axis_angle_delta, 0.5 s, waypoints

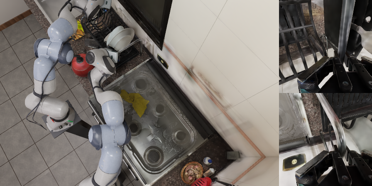R 558 389 248, 58 20 -79, 1 97 26, 17. L 686 797 233, 25 42 -87, 1 90 43, 17. Camera 277 -265 1548, 17 24 -96, 81 -59 0

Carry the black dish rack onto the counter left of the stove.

right position: -1.4 0.7 -4.8; rotation: -0.89 -0.39 0.26 1.7; gripper: 0.0
left position: 2.2 0.1 -2.3; rotation: 0.57 -0.79 0.21 5.0; gripper: 0.0
